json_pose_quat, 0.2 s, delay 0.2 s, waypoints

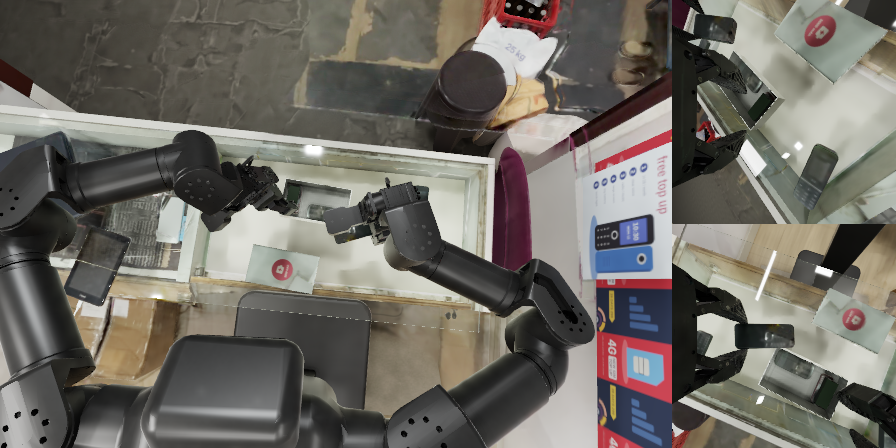R 364 -184 89, -3 5 -100, 93 36 -1, 47. L 430 36 79, 23 -25 -94, 76 65 1, 66. Camera 215 -100 1006, 15 0 -99, 10 -100 1
{"right": {"position": [0.364, -0.184, 0.089], "rotation": [0.028, -0.566, -0.824, -0.011], "gripper": 0.047}, "left": {"position": [0.430, 0.036, 0.079], "rotation": [0.159, 0.414, 0.894, -0.068], "gripper": 0.066}}

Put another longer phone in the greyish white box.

{"right": {"position": [0.395, -0.149, 0.093], "rotation": [-0.004, -0.633, -0.774, 0.006], "gripper": 0.034}, "left": {"position": [0.448, 0.088, 0.079], "rotation": [0.150, 0.264, 0.952, -0.041], "gripper": 0.067}}
